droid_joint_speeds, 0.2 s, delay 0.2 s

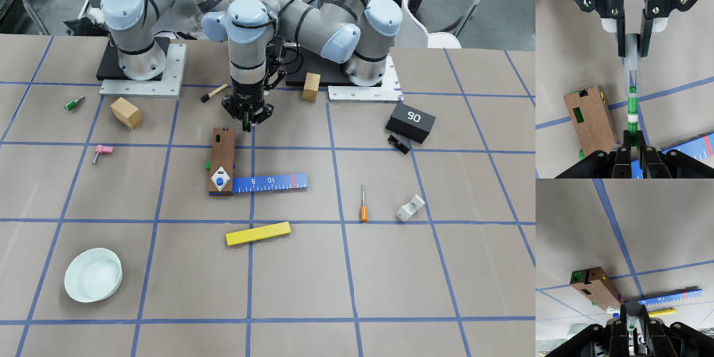R joints 158 -77 133 -154 -136 -101, 224 11 113, 70 -18 -69, 26 97 0, 18. L joints -125 -99 -117 -53 91 160, 328 -17 117, 3 -1 -100, 26 97 0, 10. Camera 891 -2 803, -51 5 -86, 1 100 5

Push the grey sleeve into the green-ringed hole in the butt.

[0.00, 0.00, 0.00, 0.00, 0.00, 0.00, 1.00, -0.01, 0.02, -0.02, 0.00, 0.00, -0.01, 1.00]
